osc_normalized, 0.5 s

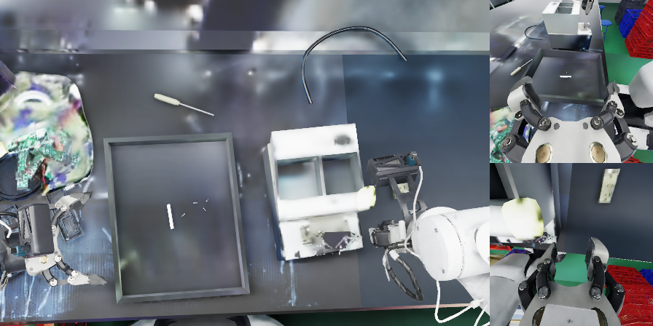R 335 -309 126, 14 2 -99, 15 -99 0, 56. L 339 153 132, 17 -95 -26, -98 -18 0, 120. Camera 285 3 958, 20 -9 -98, -4 -100 9

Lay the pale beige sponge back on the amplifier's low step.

[0.508, -0.327, -0.354, 0.005, -0.026, -0.010, 0.13, 0.000, 0.000, 0.000, 0.000, 0.000, 0.000, -1.00]
